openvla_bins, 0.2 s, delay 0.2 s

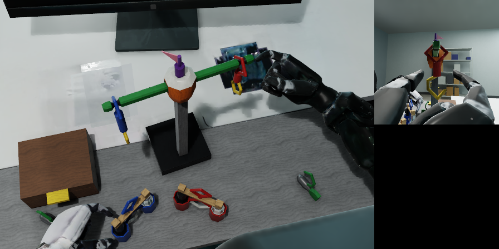R 147 -103 759, -82 4 -57, -35 -83 43, 40, tips 3 84 174, 5 147 186, -7 91 119, -27 92 121, -46 95 119. L -158 211 818, 71 28 65, -10 -87 48, 44, tips 14 97 165, 16 164 170, 22 103 108, 41 105 108, 58 110 104. Camera 868, 0 -48 -88

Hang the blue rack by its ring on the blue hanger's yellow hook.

125 150 127 140 146 111 121 128 128 128 128 128 128 128 128 128 128 128 128 128 128 128 133 131 133 128 128 128 135 128 128 128 128 128 128 128 128 128 128 128 128 128 128 128
